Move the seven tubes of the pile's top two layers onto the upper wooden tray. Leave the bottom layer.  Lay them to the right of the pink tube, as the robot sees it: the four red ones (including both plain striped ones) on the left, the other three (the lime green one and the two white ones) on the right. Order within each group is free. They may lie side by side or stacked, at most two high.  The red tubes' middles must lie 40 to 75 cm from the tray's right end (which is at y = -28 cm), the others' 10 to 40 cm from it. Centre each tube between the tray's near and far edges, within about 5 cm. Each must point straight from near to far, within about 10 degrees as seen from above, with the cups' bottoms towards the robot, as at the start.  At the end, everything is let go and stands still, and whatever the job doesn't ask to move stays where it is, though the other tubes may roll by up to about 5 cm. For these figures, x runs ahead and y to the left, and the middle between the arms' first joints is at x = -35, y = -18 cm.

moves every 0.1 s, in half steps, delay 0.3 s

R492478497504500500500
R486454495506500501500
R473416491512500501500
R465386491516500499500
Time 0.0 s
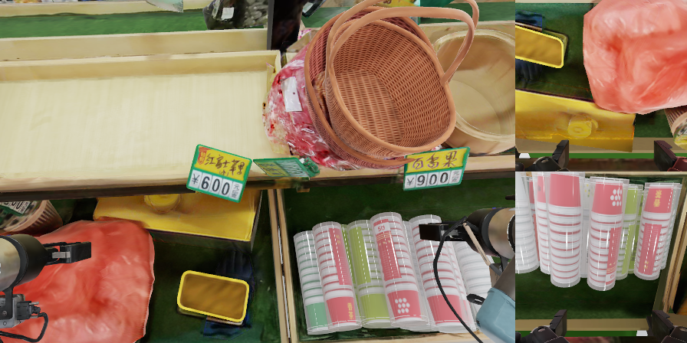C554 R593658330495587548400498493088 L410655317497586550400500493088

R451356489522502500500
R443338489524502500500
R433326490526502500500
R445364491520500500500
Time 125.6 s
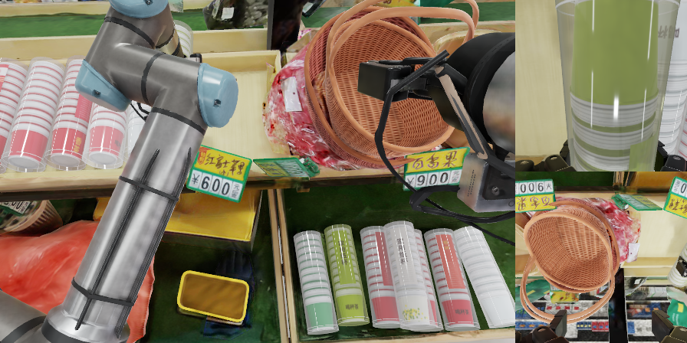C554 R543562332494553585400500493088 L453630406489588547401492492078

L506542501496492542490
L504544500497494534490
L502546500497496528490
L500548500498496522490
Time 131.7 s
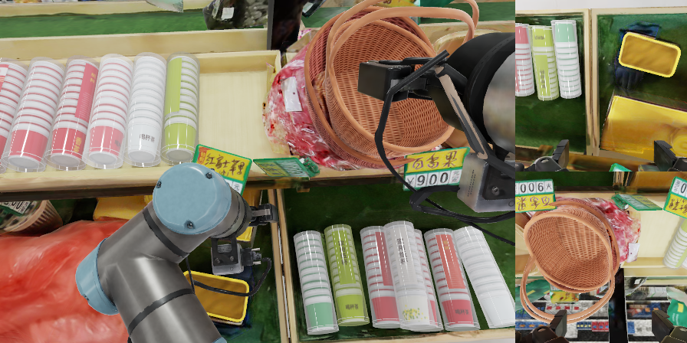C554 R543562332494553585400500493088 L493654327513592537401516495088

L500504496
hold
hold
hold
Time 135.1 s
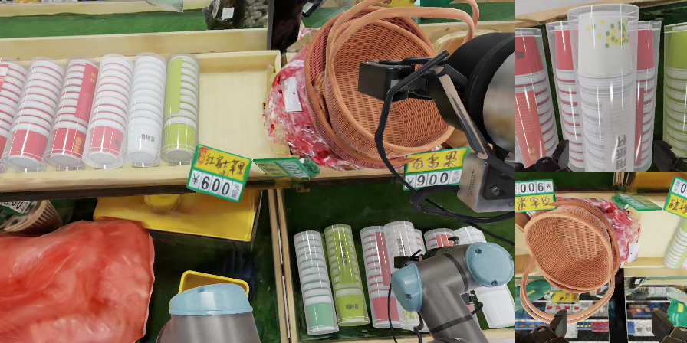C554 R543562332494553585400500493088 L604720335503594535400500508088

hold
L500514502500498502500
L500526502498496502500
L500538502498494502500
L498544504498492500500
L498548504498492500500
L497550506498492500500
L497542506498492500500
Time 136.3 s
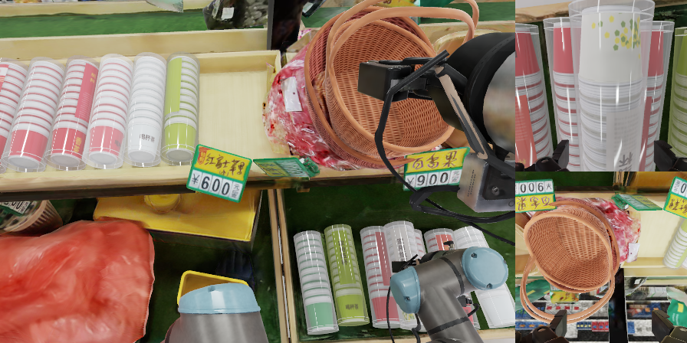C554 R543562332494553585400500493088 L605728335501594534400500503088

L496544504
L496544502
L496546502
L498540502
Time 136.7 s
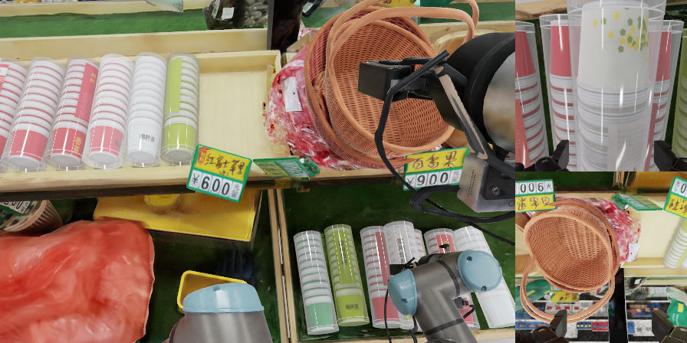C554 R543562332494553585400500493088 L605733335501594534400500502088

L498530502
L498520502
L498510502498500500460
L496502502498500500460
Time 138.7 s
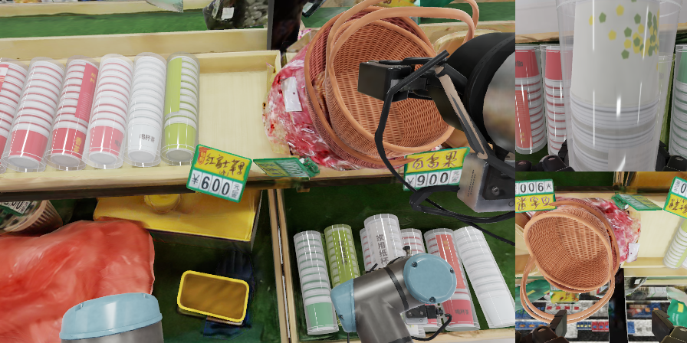C554 R543562332494553585400500493088 L580706323518592534402519499080

L373368462502498476490
L400396473502498482490
L396394474504498482490
L392390476504498482490
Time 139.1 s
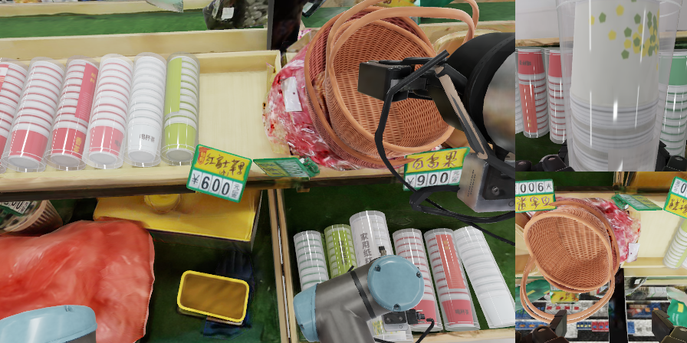C554 R543562332494553585400500493088 L568693318525590535404527499080

L380378477504498482490
L371366478504498480490
L397396484503498484490
L395392486503498484490
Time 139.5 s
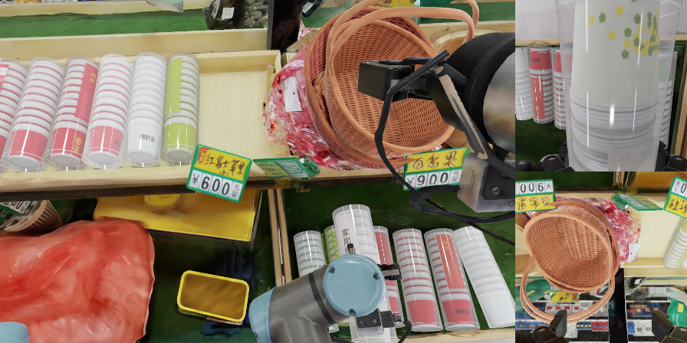C554 R543562332494553585400500493088 L555680315531588536406534498080

L393388488503498486490
L381376489505498486490
L372366490505500484490
L398392493505500488490
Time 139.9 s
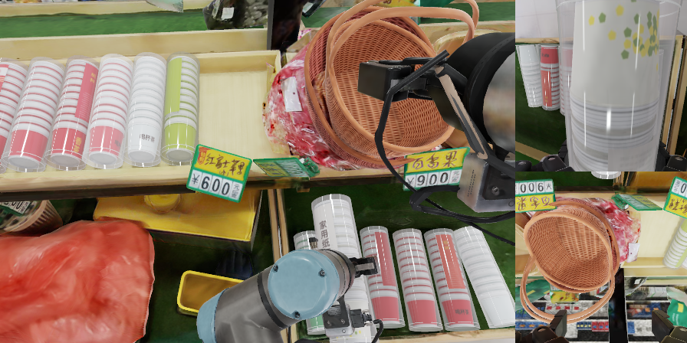C554 R543562332494553585400500493088 L542666313537585538409541498080

L396388496505500488490
L394384498505500488490
L383370501505500488490
L405394501505500490490
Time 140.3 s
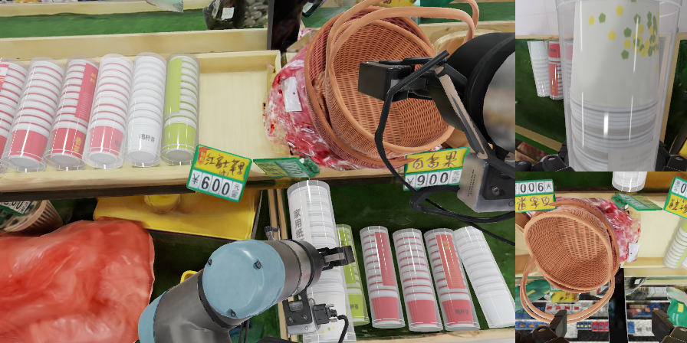C554 R543562332494553585400500493088 L528652312542582539411546498080

L401388503505500490490
L397384504507500491490
L393378508507500491490
L391374510507500491490
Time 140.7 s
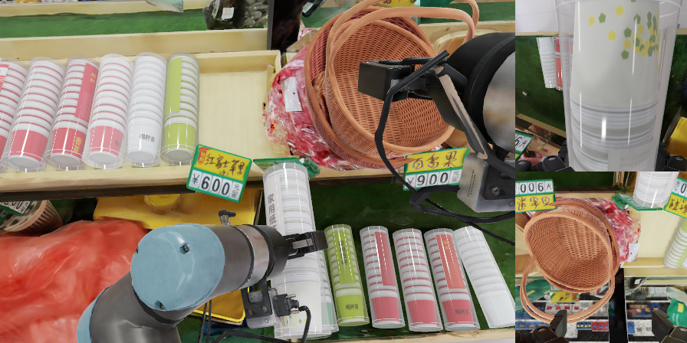C554 R543562332494553585400500493088 L516639312545579541413550499080

L415404508505500492490
L441434505
L464460501
L480478500
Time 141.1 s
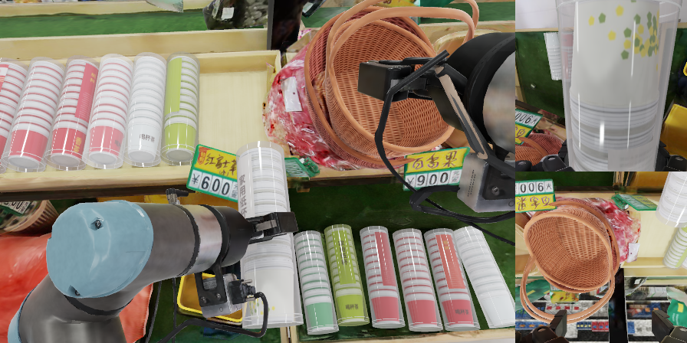C554 R543562332494553585400500493088 L503624313548576543415553501080

L488488499
L492492499
L494494497
L496494498
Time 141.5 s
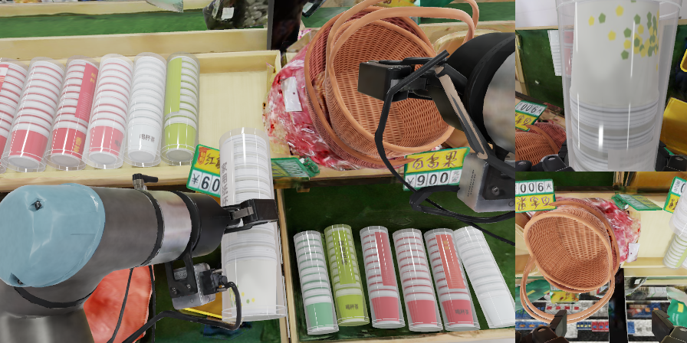C554 R543562332494553585400500493088 L499619314549576543416554501080

L496494498
L496494498
L496496498
L496496498
L496496498
L498496500
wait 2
L501494508
L511482535500500502490
L523468576
L534454630500500504490
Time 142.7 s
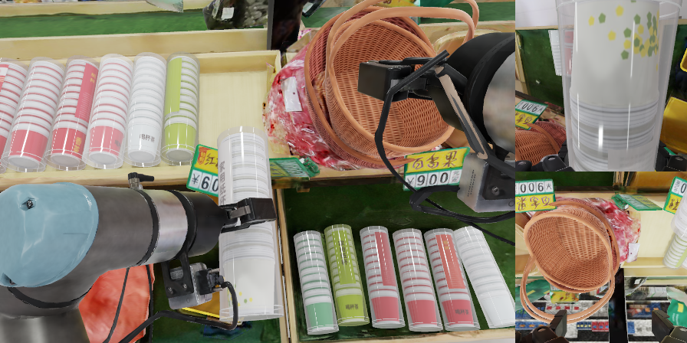C554 R543562332494553585400500493088 L498619314549575544416554501080

L537448690
L529452750502502504490
L519466711
L497478749
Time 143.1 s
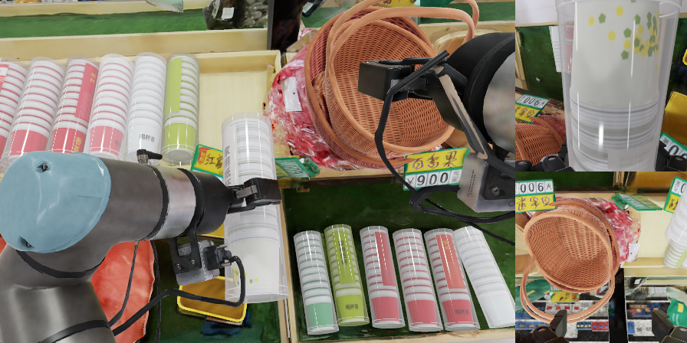C554 R543562332494553585400500493088 L501615321549576544416554501080

L468496780
L467502728
L438518755504500498490
L411534763
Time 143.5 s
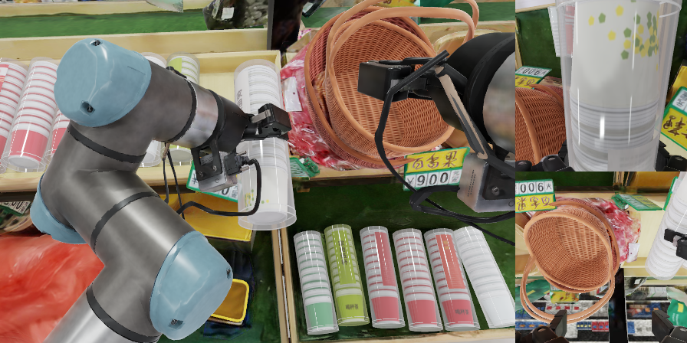C554 R543562332494553585400500493088 L504610349548576543415552502080

L422532710
L404540710506500497490
L401544684506500497490
L412540650506500497490
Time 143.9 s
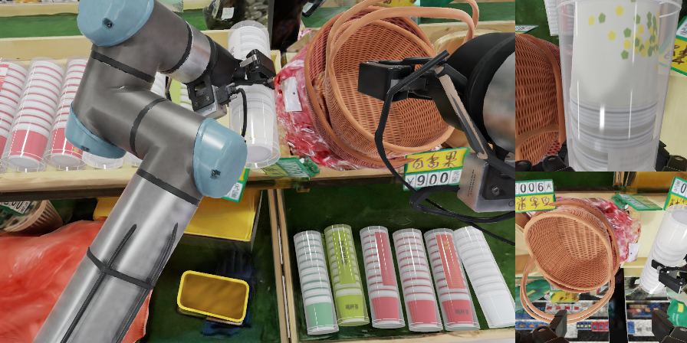C554 R543562332494553585400500493088 L498612379548576544415552502080

L434530606
L458518564
L477510534
L488504517
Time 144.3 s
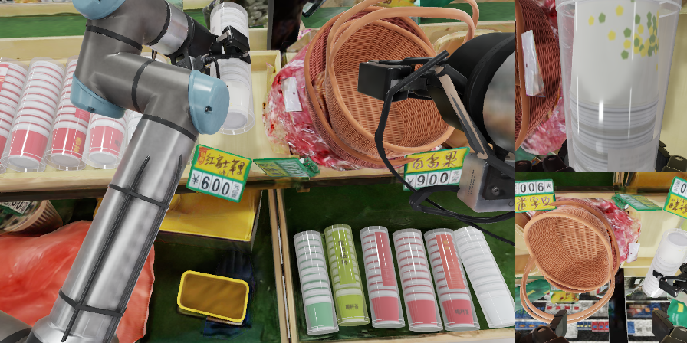C554 R543562332494553585400500493088 L486617404549574546416553504080

L495502508
L498502504
hold
hold
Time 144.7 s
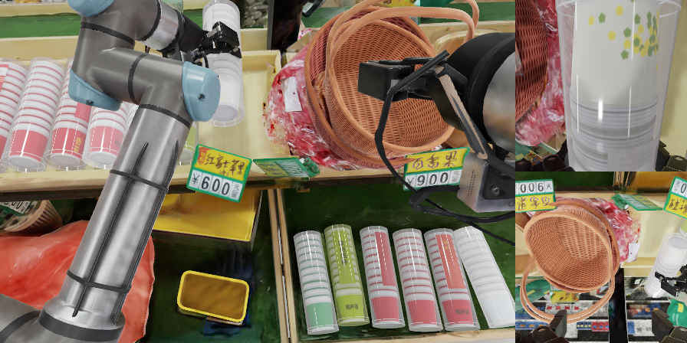C554 R543562332494553585400500493088 L483618408549574547416554504080

L496514502499498510490
L494526501498496520490
L492538501497494530490
L496532500498496526490
L494536499497496530490
L492538499497496532490
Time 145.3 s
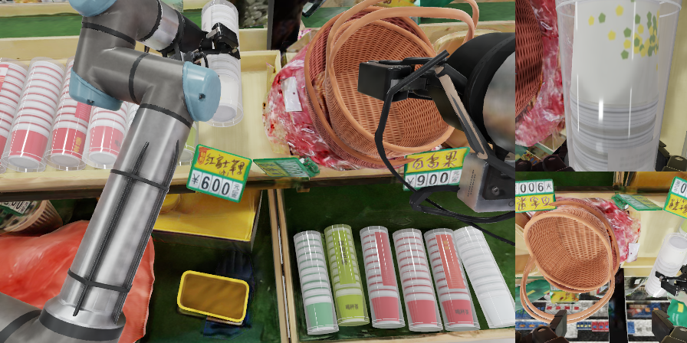C554 R543562332494553585400500493088 L482619408546575547414551503080

L490542499497494536490
L492534499497496530490
L492536499499494530490
L492538499499494532490
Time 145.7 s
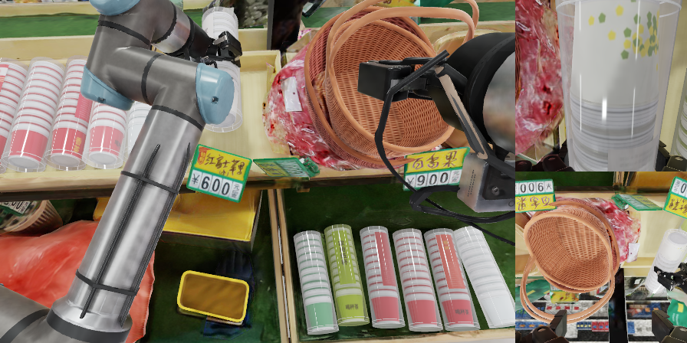C554 R543562332494553585400500493088 L481624408536581547408540501080

L492542501499494536490
L494536499497496530490
L492538499497496530490
L492540499497496532490
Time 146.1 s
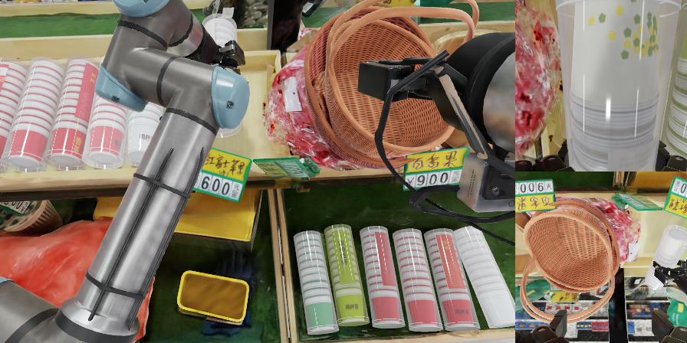C554 R543562332494553585400500493088 L480628408524585547404528498080

L490542499497494534490
L492536499497496528490
L492538499497494530490
L492540499497494532490
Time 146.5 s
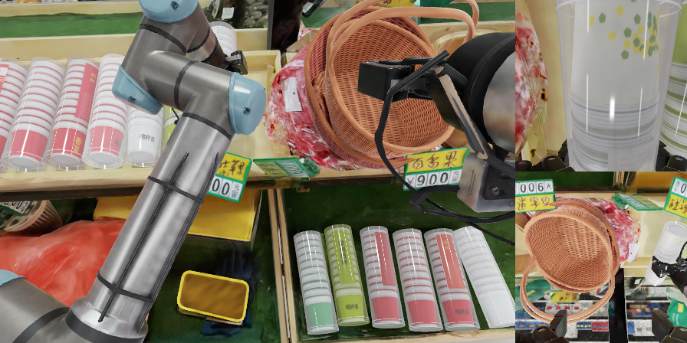C554 R543562332494553585400500493088 L478633408510588547401513496080

L492544499497494536490
L494536499497494530490
L492538499499494532490
L492540499499494532490
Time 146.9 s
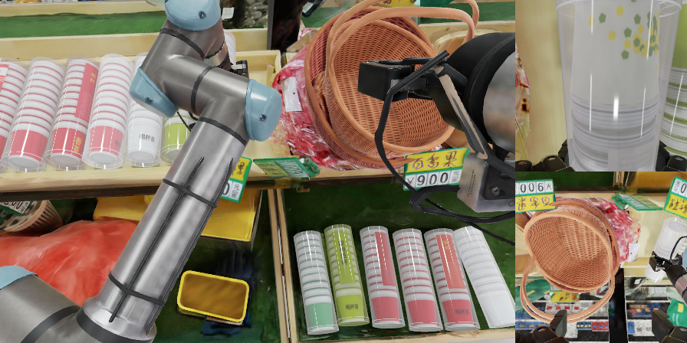C554 R543562332494553585400500493088 L477637408499589546400502494080

L490544499499494536490
L492536499497496530490
L492538499497496530490
L492540499497494532490
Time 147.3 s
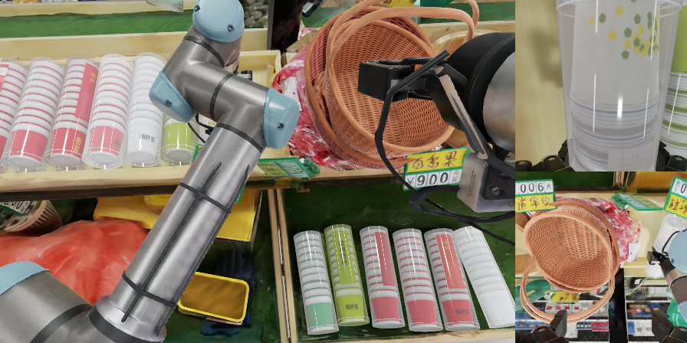C554 R543562332494553585400500493088 L476641408486588545401488491080

L494536499497494530490
L494534499497494528490
L494532499498496526490
L496524500498498520490
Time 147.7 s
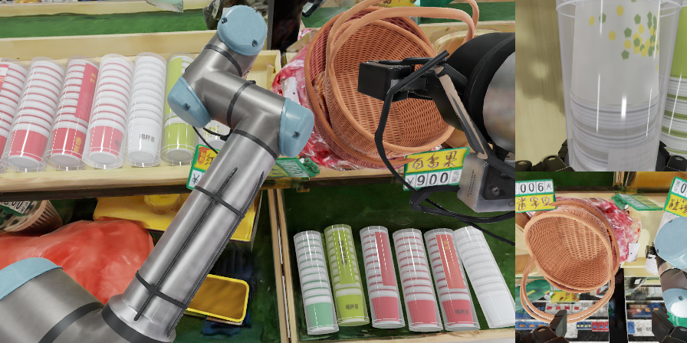C554 R543562332494553585400500493088 L475646408473586544404476489080

L498518500499498514490
L500512500499500508514
L500508500500500504508
L500504500500500502508
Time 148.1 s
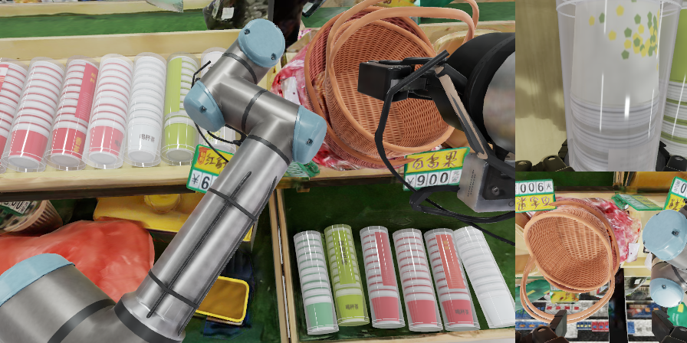C554 R543562332494553585400500493088 L474649408464583542407466488080

L500504500500500502508
L502502500500500502507
hold
hold
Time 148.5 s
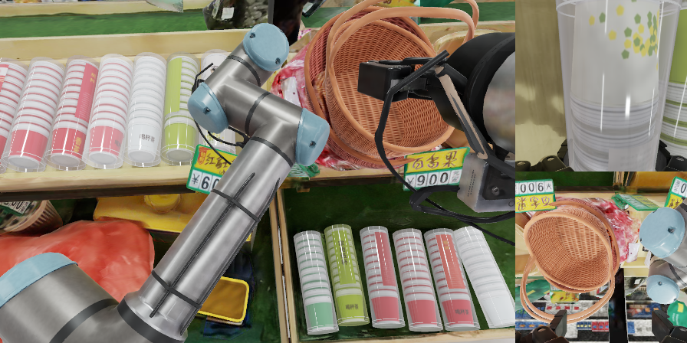C554 R543562332494553585400500493088 L474650408462582542408463487088

hold
hold
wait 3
L508480497
L517460494
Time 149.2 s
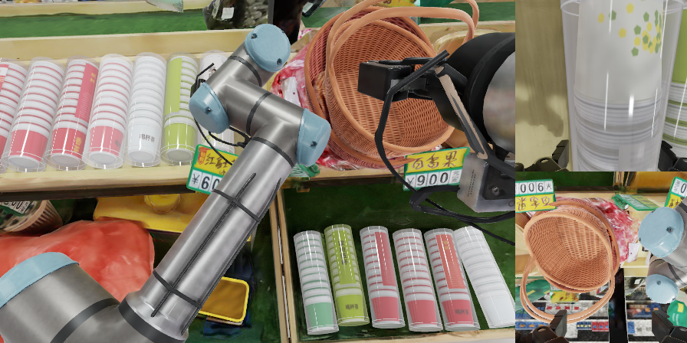C554 R543562332494553585400500493088 L474650408461582542408463487088

L525428486500500496500
L530402481
L507390465502504480500
L483384450503506466500
L456392438504508454500
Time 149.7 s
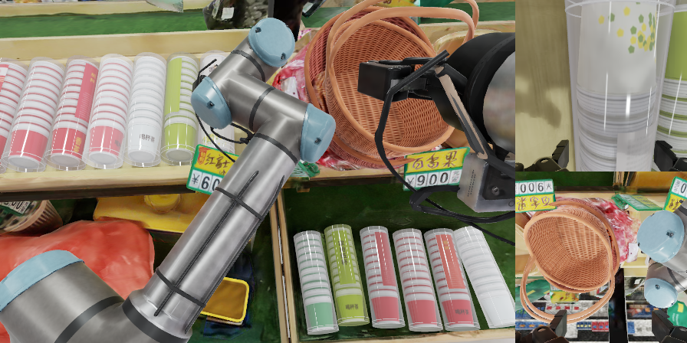C554 R543562332494553585400500493088 L476646407461582542408463487088

L432396431507510446500
L426408433507510444500
L424422437507510446500
L442442452506508460500
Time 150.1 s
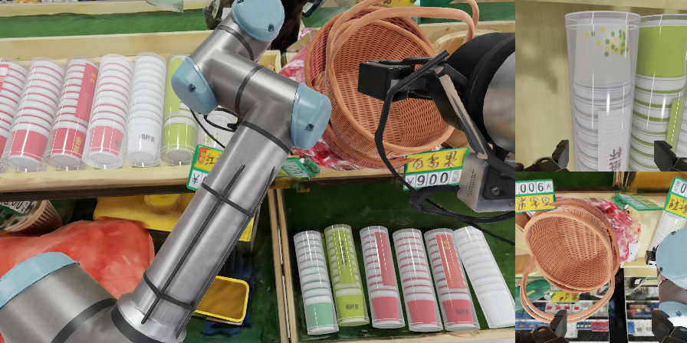C554 R543562332494553585400500493088 L476634402472586543404474489088

L459460468504506474500
L476476480503502484500
L485486489503502492500
L491492493
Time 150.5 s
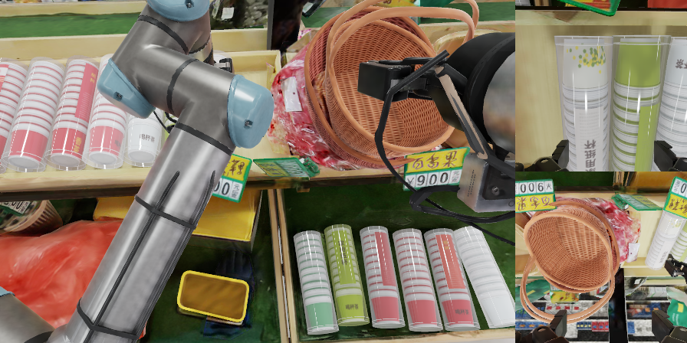C554 R543562332494553585400500493088 L467624395494588546400497493088

L494494497
L494496497
L496496500
L496496498
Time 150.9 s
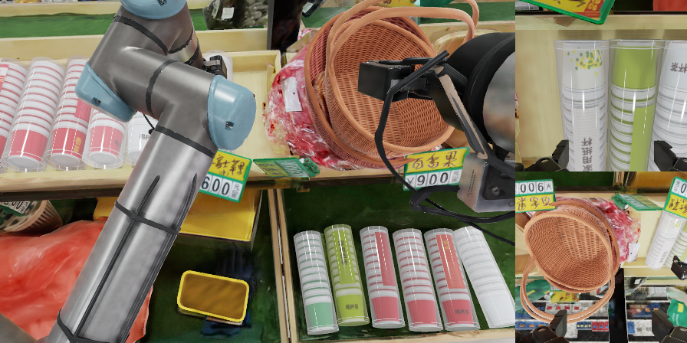C554 R543562332494553585400500493088 L466623393497588547400500494088

L496496498
L496496498
L496496498
L496496500
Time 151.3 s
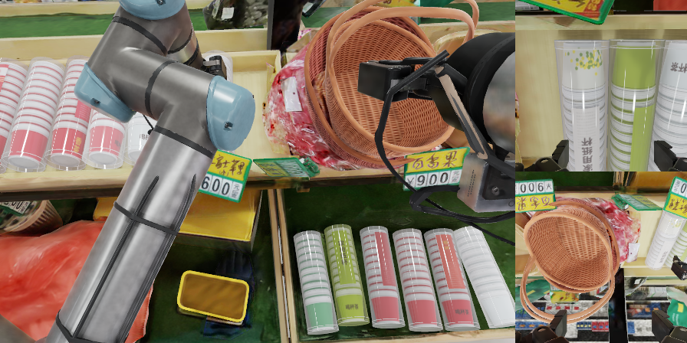C554 R543562332494553585400500493088 L466623393497588547400500494088

L496496500
L496496500
L496498500
hold
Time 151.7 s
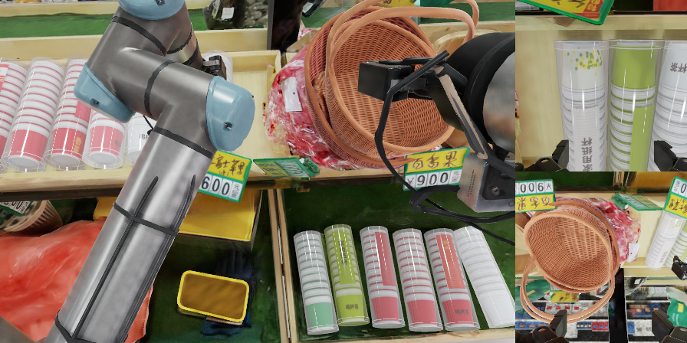C554 R543562332494553585400500493087 L466622393497588547400500494088

hold
hold
hold
hold
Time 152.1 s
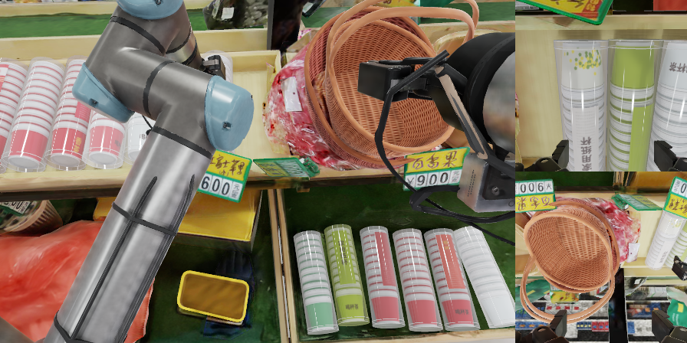C554 R543562332494553585400500493087 L465622393497588547400500494088

done
